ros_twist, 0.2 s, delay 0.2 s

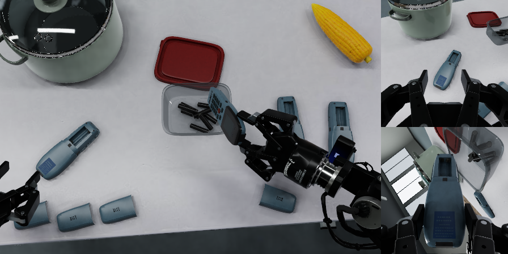R 387 -71 134, 55 81 -23, -59 18 -78, 52. L 290 324 141, 75 -23 -62, -29 -96 0, 59. Camera 147 11 877, 30 1 -95, 2 -100 -1

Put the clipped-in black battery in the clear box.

right_twist: {linear: {x: -0.031, y: -0.138, z: 0.002}, angular: {x: -0.60, y: -0.37, z: 0.05}}
right_gripper: {position: 0.012}
left_twist: {linear: {x: 0.000, y: 0.000, z: 0.000}, angular: {x: 0.00, y: 0.00, z: 0.00}}
left_gripper: {position: 0.060}
